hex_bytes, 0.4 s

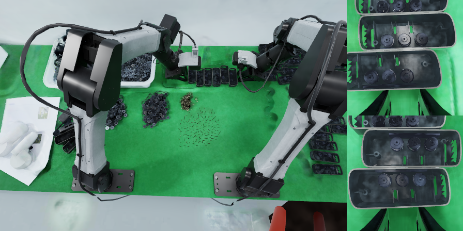R 244 589 383, -48 87 5, 6 -3 100, 27. L 27 589 393, 50 86 -1, -6 2 -100, 28. Camera 604, -3 93 35, 100 3 0

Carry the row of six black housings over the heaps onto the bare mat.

7F481579D7EA7DB7FABB57E17F17EA8027FA7DBBAD
